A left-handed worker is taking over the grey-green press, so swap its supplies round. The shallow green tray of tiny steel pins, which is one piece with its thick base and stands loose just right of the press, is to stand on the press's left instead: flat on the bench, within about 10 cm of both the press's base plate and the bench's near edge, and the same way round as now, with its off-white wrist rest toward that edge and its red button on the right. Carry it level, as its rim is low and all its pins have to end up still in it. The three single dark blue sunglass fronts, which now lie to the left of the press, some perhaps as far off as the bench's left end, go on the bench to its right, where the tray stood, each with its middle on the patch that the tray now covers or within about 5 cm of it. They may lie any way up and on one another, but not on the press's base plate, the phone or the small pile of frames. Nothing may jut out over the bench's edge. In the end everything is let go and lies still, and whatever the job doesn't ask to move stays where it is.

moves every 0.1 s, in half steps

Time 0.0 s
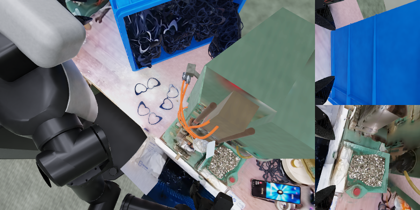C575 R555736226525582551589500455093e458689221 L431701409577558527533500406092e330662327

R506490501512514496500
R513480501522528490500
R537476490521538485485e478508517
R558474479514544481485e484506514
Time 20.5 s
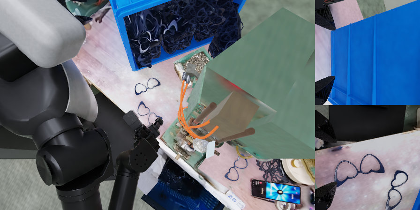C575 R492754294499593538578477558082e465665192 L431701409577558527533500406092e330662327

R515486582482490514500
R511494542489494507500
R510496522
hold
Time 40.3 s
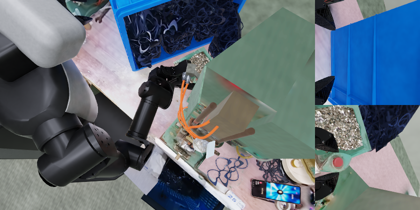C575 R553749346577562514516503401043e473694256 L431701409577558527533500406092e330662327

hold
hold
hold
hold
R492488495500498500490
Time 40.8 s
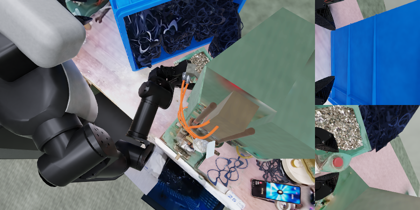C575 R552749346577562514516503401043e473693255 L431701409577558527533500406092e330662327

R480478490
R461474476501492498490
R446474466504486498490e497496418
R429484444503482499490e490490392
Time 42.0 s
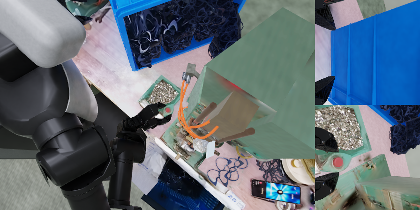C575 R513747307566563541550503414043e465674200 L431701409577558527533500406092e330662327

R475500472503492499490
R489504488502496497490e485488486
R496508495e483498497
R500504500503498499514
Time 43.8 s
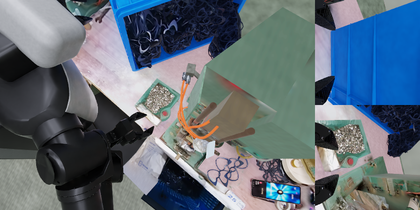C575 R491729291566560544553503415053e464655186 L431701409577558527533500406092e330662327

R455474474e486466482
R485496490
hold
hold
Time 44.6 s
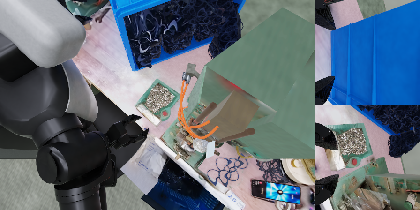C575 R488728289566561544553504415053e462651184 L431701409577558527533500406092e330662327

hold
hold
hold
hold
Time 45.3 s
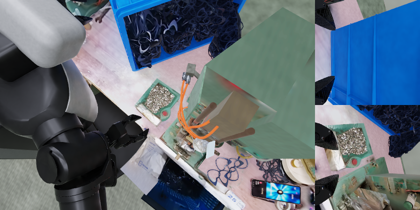C575 R488728289566561544553504415053e462651184 L431701409577558527533500406092e330662327

done
